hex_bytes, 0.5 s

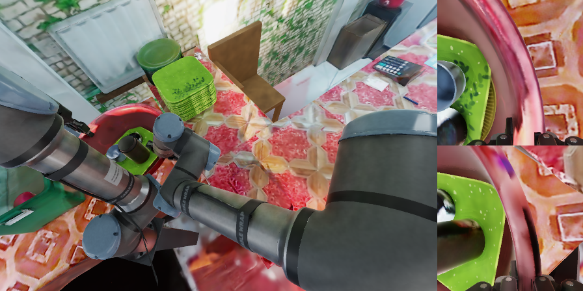R -296 651 302, -42 90 15, 84 45 -30, 13. L -661 649 426, 17 98 -5, -93 18 32, 20. Camera 962, -9 88 46, 99 10 0

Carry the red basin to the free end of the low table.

7B1878930800800800FED85D85493C800800800FFE
